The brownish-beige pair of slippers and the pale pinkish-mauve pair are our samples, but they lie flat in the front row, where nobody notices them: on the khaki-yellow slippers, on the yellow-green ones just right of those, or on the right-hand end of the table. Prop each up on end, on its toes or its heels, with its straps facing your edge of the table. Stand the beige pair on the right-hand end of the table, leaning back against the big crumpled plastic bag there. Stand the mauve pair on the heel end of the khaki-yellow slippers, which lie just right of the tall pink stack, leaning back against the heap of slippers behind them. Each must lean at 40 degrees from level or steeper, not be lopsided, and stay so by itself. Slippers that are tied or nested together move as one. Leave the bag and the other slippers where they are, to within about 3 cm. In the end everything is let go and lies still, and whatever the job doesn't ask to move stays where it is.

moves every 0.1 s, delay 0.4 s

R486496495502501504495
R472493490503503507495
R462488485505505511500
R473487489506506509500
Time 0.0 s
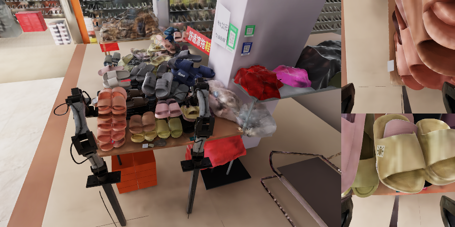C539 R541692505487589544598504521098 L368687471490587548598502518098

R474487489506508510494
R470488489505508510494
R463487487506508512500
R476489491505508509500
R477490490504510510495
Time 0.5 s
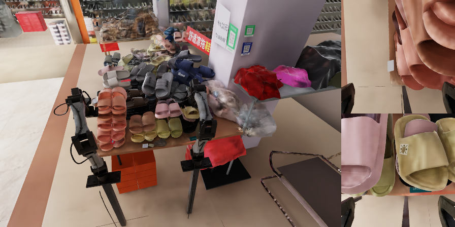C539 R530690501480586547597512520092 L368687471490587548598502518098

R472491489504510511495
R467491487505510513500
R467492487505513514495
R467494487504514515495
R472496489503515515500
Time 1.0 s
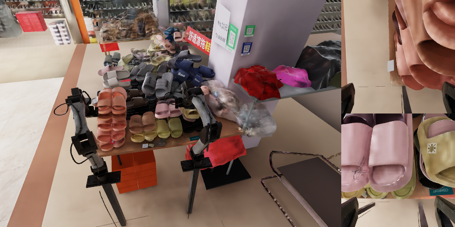C539 R516687496472581552596522518085 L368687471490587548598502518098

R473499490503516516500
R471500489503517517500
R475500491502516515500
R476503492502517516492
R474505492503517518492
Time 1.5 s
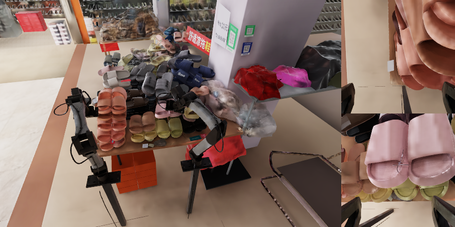C539 R499686489463573557592537513079 L368687471490587548598502518098

R477506492502515516500
R478506493502516517500
R474505493502516518500
R476507493501515515500
R475509493501515515492
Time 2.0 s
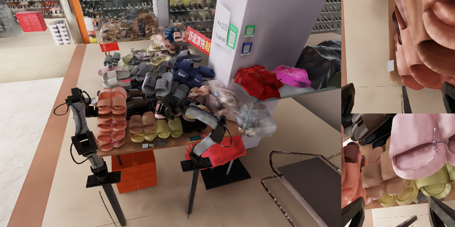C539 R485690483457564563585553504072 L368687471490587548598502518098

R472509492502515518492
R475508493502514516500
R477513493502514515500
R475514493503514517500
R478515494502513515500
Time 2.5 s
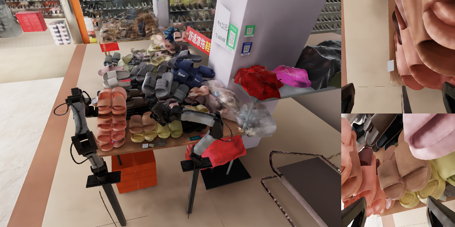C539 R472693478453554570572570494066 L368687471490587548598502518098

R481520496502513514492
R481522496503513515492
R483524496503511513500
R485529497504511512494
R486530498504511513494
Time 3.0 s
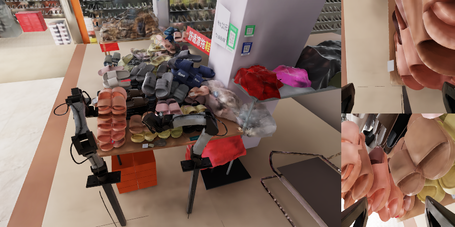C539 R460700474452545575557581488064 L368687471490587548598502518098

R487533498504510511500
R494524499503508507500
R496519499503507506495
R495513499503507507495
R494516498503506506500
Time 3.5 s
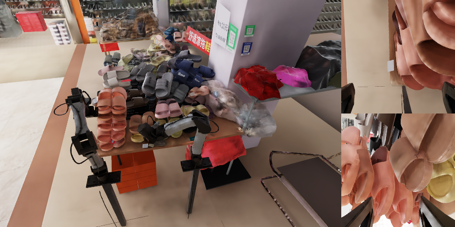C539 R449712472453532582535592484051 L368687471490587548598502518098

R496516498503505504500
R498512498503504503500
R499509498503504503500
R499508498502504503500
R499509497502503502500
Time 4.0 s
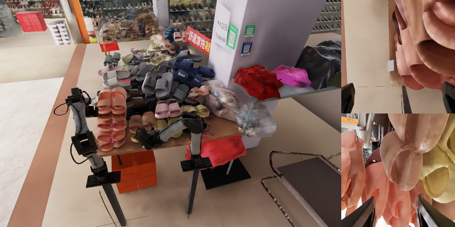C539 R446721471456526586525595484047 L368687471490587548598502518098

R498508497502503502500
R498508497502503502500
R499506498502503502500
R500502498
R501500498
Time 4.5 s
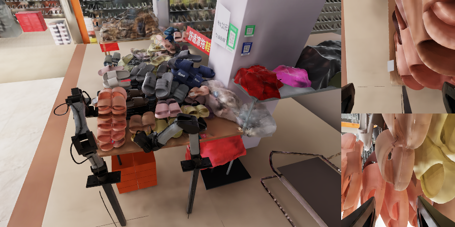C539 R444725471457523588520597485047 L368687471490587548598502518098

R501500498
R501500498
R501500498
R501501498
hold
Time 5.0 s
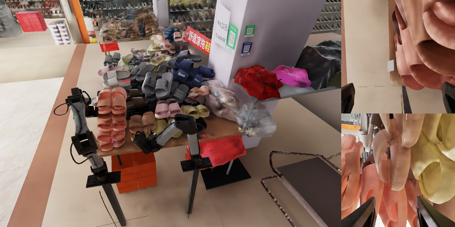C539 R444726471458521588519597485047 L368687471490587548598502518098

hold
hold
hold
hold
R495504508500503505500
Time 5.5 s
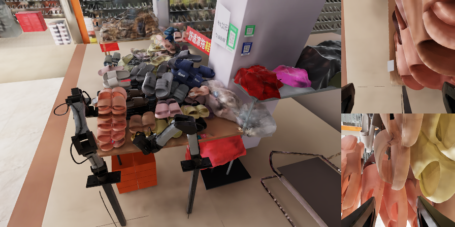C539 R444726471459520589518597486047 L368687471490587548598502518098

R490508516500507510500
R490511521500508509495
R491506524500508508495
R491495519500506507500
R491491517500505505500
R492491516500503504500
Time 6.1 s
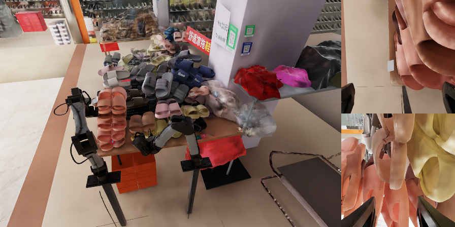C539 R442729472460518590512598486046 L368687471490587548598502518098

R492492516500503504500
R493493513500502503500
R492493511
R491493512
R491493513
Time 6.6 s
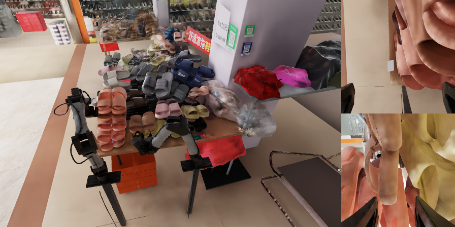C539 R441732477466516593506599485042 L368687471490587548598502518098

R490494513500500501500
R490494510
R490493507
R491493506
R491493506
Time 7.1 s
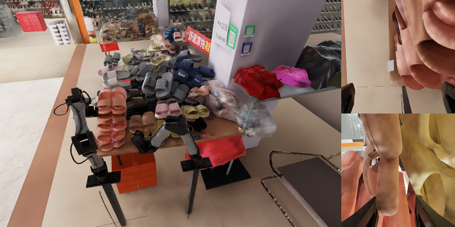C539 R440732481468515594504599485042 L368687471490587548598502518098

R491492506500499501460
R491492506500499501460
R494494507500500500481
R495498505499498499489
R495499504499498499489
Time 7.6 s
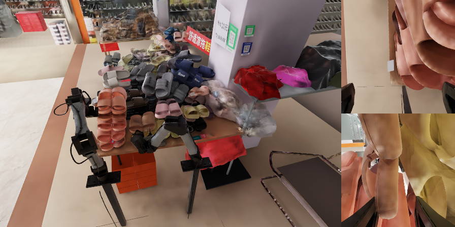C539 R440732481468515594504599486031 L368687471490587548598502518098

R497499502500499499489
R498499501
hold
hold
hold
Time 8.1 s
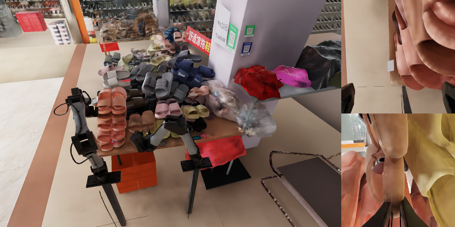C539 R438730483468515594503599485012 L368687471490587548598502518098

R500487499503500501490
R500474499507500501490
R501456500510500501490
R505443502511502499490
R507429504511503500490
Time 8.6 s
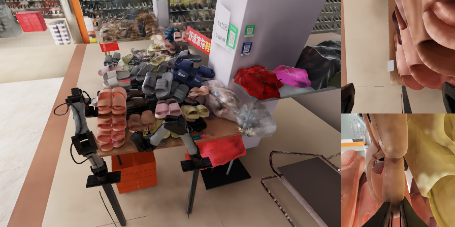C539 R438730483467515593504599485012 L368687471490587548598502518098

R508413505512504504490
R509424504509504507490
R510424506509504506490
R509415508509502509490
R508423505507501511490
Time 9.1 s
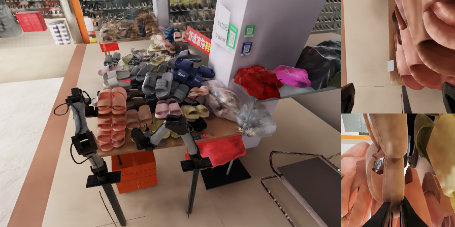C539 R435720483464507593508600496012 L368687471490587548598502518098

R511419509508499511490
R512418513509498510490
R510434511507498508490
R508450503505498508490
R506466497503497507490
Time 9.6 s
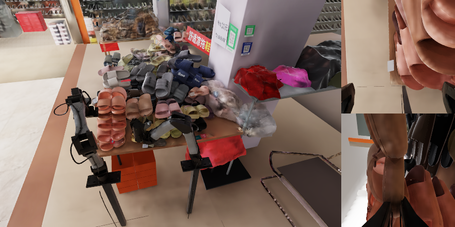C539 R437700487469497595509599506012 L368687471490587548598502518098

R505474495502497506490
R505475495502497507490
R505475495502497507490
R505477496502498507490
R504483497501499505490
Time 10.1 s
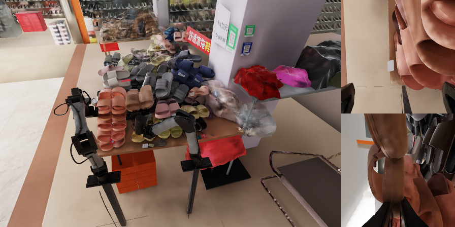C539 R438688492470492595507599511012 L368687471490587548598502518098

R501492498
R499498498
R498500498
R498500498
R498500499
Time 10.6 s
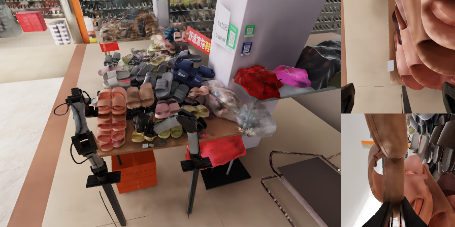C539 R440682491469488594501599513012 L368687471490587548598502518098

R498501499
R499501499
R499502499
R499502499
hold
hold
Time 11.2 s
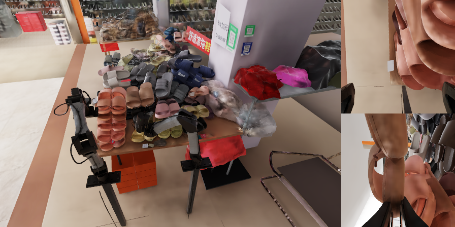C539 R440681491469488594501599513012 L368687471490587548598502518098

hold
R511496508
R523489515501501500490
R534482521
R531488519
R530493520
R529499520501501498490
R532498521
R525499517
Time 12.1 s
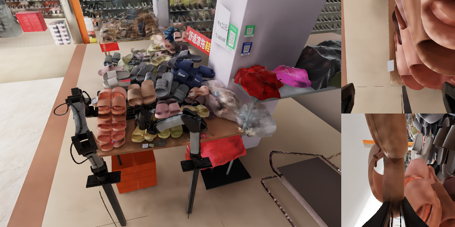C539 R443677493468488594501599513012 L368687471490587548598502518098

R527498516
R530501516500500498490
R535501519500501498490
R541499519
R543501517500502500490
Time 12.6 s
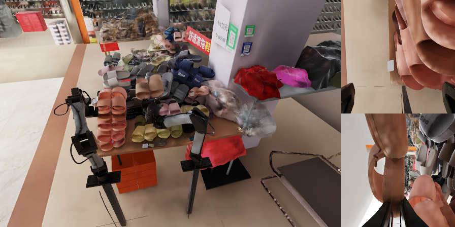C539 R457670502471485595499599515012 L368687471490587548598502518098

R542504515
R541507514500501500490
R540509512499501499490
R540511511499502499490
R526511508
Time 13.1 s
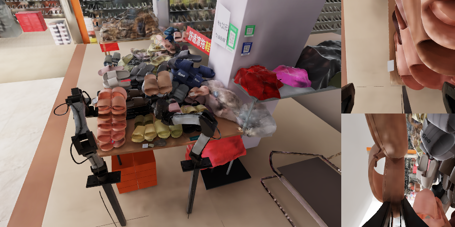C539 R472666508474485595500599516012 L368687471490587548598502518098

R527511508
R531514510498501498490
R539514512
R528510508
R527510507499501501490
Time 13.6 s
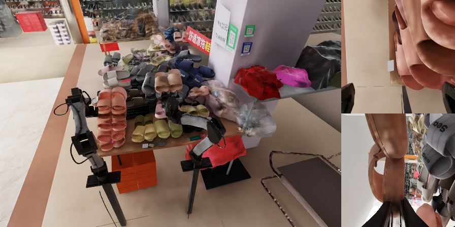C539 R489664512477484596500599517012 L368687471490587548598502518098

R530513509
R538515512498502499490
R528512509
R526510507
R530512509498500500490
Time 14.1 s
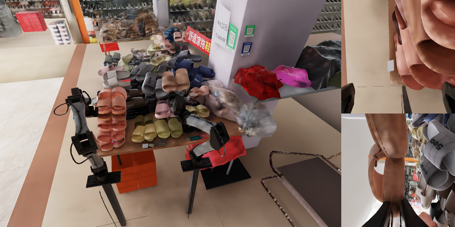C539 R502664516480484597501599516012 L368687471490587548598502518098

R538514511498501500490
R526511508
R525511506498500500490
R529512506498500500490
R539512507
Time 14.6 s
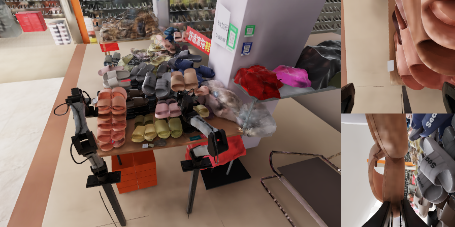C539 R518665519484485598502599516012 L368687471490587548598502518098

R528510505
R525511502498500501490
R529513501498500501490
R539513501498502501490
R543513499498504502490
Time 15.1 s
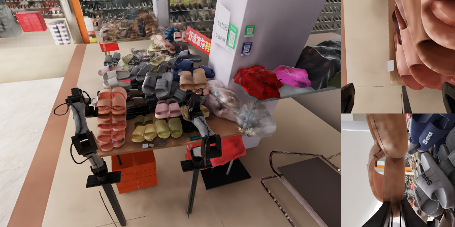C539 R533665522489485598503599515012 L368687471490587548598502518098

R541512496498502502490
R540512495498502502490
R525511496
R524511495498500501490
R531512493498501501490
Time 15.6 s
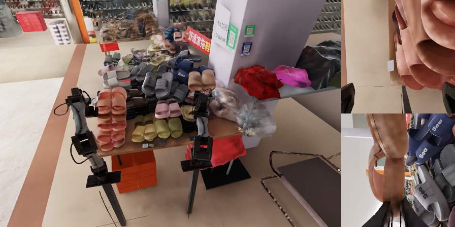C539 R548667522493486599503599514012 L368687471490587548598502518098

R541513491497503501490
R531513495498503502490
R528515495497502502490
R531517492497502502490
R539519489497503502490
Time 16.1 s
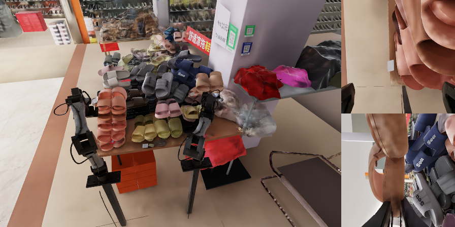C539 R562667519496487599503599513012 L368687471490587548598502518098

R540525485496504503490
R536531482495503504490
R530532481495501504490
R526534479496501504490
R523537476496500504490
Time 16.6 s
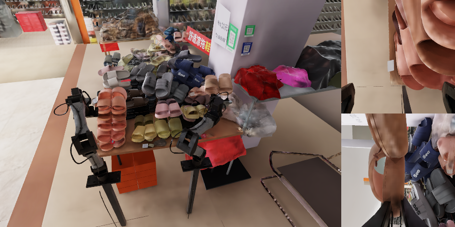C539 R574668515501488599504599512012 L368687471490587548598502518098

R522540474495500505490
R516532483496500505490
R514534484496499505490
R515537481496500504490
R518544478495501505490
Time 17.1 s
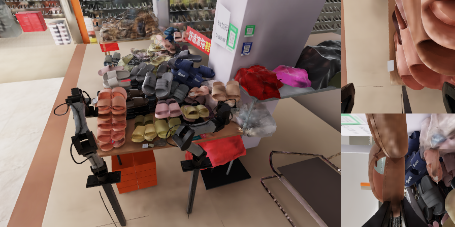C539 R587677504505492600503600508012 L368687471490587548598502518098

R517550482495501505490
R513553487496501503490
R509554490496500502490
R508555492496500503490
R507555494496501502490
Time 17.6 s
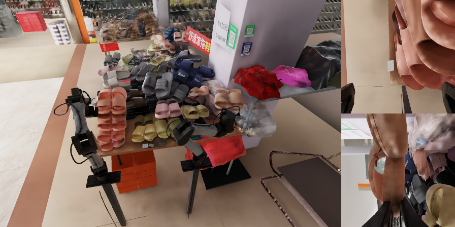C539 R593688496504497600500600503012 L368687471490587548598502518098

R506556495496501502490
R505543496497502502490
R504543496497502501490
R504546495497501501490
R504555495496501503490
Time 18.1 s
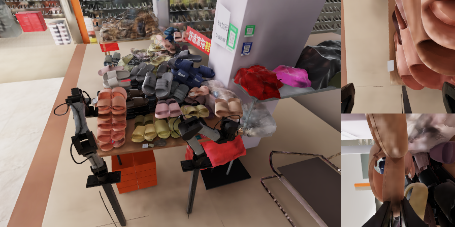C539 R595705494502501600498600499012 L368687471490587548598502518098

R503558496495501503490
R502555498496500502490
R501549499496500500490
R500550500496499501490
R500551501496499501490
